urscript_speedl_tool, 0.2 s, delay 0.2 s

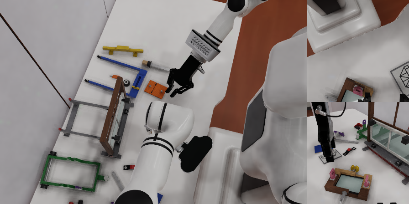R 57 877 385, -56 62 -55, -70 0 71, 14. L 25 877 186, 0 100 0, -64 0 -77, 54. Camera 949, 0 93 37, 100 0 0

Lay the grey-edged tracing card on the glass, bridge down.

speedl(in_tool([0.000, 0.000, 0.000, 0.00, 0.00, 0.00]), a=5) # right
rq_move(198) # right
speedl(in_tool([-0.006, 0.066, 0.004, 0.00, 0.00, -0.39]), a=5) # left
rq_move(29) # left
